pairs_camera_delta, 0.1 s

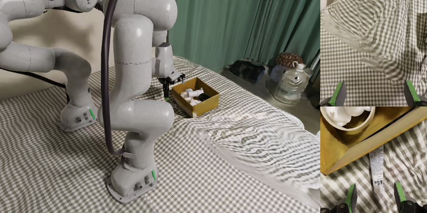R 41 -69 1250, 8 68 73, -3 73 -68, 59. L -207 -433 1171, 37 45 81, 65 50 -57, 87. Camera 808, -1 -78 -63

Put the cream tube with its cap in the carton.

R: position x=-1 y=+1 z=-2 rotation rx=+0.0 ry=+0.0 rz=-0.1 grip=+1 | L: grip=+1
